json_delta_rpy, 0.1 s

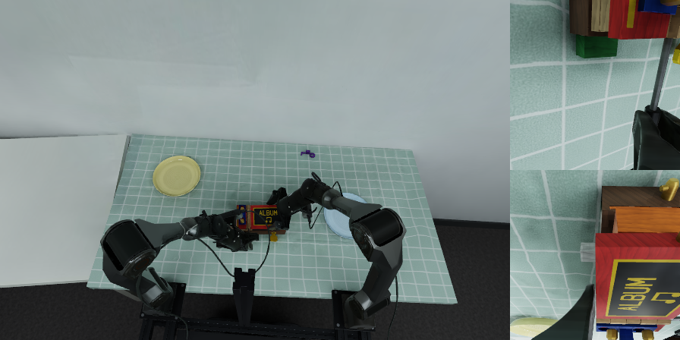R 273 -30 66, -3 50 -86, -100 -8 -1, 86. L 160 44 59, 4 -48 -88, 7 -87 48, 10. Camera -141 30 1025, 53 1 -85, 6 -100 3

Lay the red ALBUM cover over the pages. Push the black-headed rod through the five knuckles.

{"right": {"position": {"x": -0.8, "y": 0.1, "z": 0.0}, "rotation": {"roll": 0.0, "pitch": -0.2, "yaw": 0.0}, "grip": 0.74}, "left": {"position": {"x": 1.2, "y": 0.2, "z": 0.0}, "grip": 0.00}}
